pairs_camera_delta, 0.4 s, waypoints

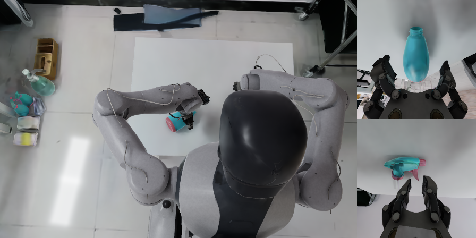R 298 -147 1469, -2 0 100, -100 9 -2, 28. L 22 -8 1410, -6 29 95, 53 82 -22, 114. Camera 1414, 0 -25 -97

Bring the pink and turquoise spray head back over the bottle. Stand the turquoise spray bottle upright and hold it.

R: position x=+1 y=+6 z=+18 rotation rx=-0.2 ry=-0.1 rz=+0.5 grip=-1 | L: position x=-3 y=+6 z=+25 rotation rx=+0.2 ry=-0.4 rz=+0.5 grip=-16
